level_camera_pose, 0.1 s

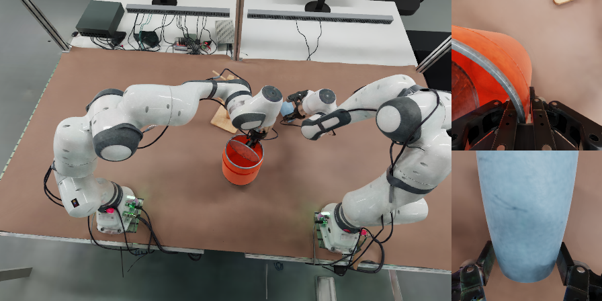R 377 1050 657, -12 95 28, 93 1 36, 62. L 139 902 422, -3 100 -5, 66 6 75, 8. Camera 1097, 1 92 40, 100 -1 0
R594763414488595528593501536062 L535725356497600495566506575008

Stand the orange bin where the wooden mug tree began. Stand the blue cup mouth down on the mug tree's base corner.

R596758412490596527593500536021 L533718355497600496565505575000
